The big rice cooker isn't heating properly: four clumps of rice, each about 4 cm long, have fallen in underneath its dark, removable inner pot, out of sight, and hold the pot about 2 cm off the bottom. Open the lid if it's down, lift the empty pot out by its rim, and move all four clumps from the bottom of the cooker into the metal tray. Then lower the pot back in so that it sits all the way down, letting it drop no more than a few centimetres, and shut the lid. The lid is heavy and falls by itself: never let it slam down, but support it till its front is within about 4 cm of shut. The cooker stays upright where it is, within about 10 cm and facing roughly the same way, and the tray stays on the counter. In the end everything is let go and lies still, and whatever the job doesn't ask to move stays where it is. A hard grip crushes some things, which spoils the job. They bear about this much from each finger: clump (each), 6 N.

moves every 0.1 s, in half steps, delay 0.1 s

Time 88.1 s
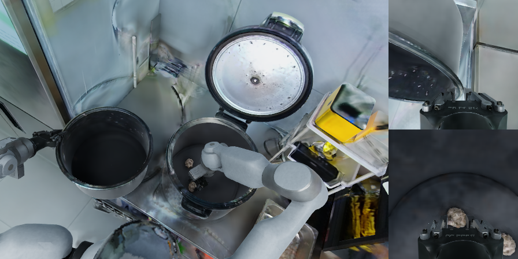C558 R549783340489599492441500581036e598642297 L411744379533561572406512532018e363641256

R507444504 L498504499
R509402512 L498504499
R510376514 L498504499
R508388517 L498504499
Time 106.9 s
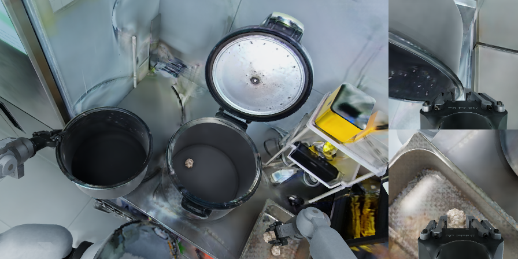C558 R633786286490599499483499599037e630653219 L411744379533561572406512532018e363641256

R508562482 L498504499
R506536492 L498504499
R504520499 L498504499
R505506503 L498504499
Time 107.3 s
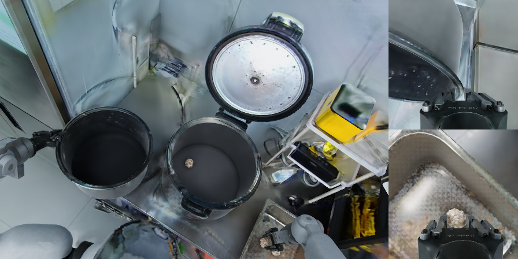C558 R633795284489599498484500599037e632660219 L411744379533561572406512532018e363641256

R504502501 L498504499
R504500499 L498504499
R504500499 L498504499
R504500501 L498504499
L498504499
L498504499
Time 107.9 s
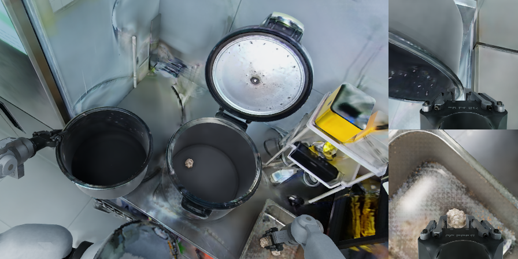C558 R634795284490599499484500599037e632661218 L411744379533561572406512532018e363641256

L498504499
L498504499
L498504499
L498504499
L498504499
L498504499
R500502500499500502514 L498504499
R500502500499500502514 L498504499
